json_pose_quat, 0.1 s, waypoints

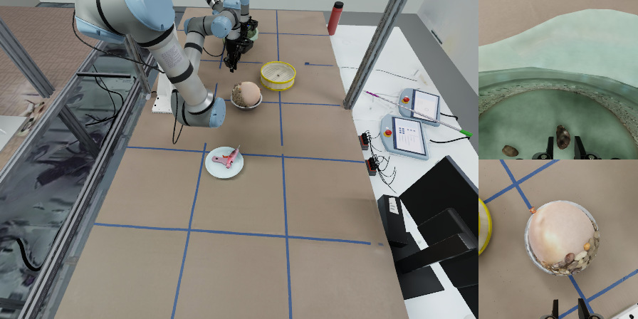R 322 8 211, 0 0 -100, -51 -86 0, 27. L 346 569 30, 0 0 -100, -35 -94 0, 28. Camera 422 -1139 995, -3 58 -82, 100 6 0
{"right": {"position": [0.322, 0.008, 0.211], "rotation": [0.001, 0.964, -0.264, -0.001], "gripper": 0.027}, "left": {"position": [0.346, 0.569, 0.030], "rotation": [0.000, 0.984, -0.178, 0.000], "gripper": 0.028}}

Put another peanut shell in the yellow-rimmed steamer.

{"right": {"position": [0.321, 0.008, 0.212], "rotation": [0.000, 0.964, -0.265, 0.000], "gripper": 0.028}, "left": {"position": [0.346, 0.569, 0.025], "rotation": [0.000, 0.983, -0.181, 0.000]}}
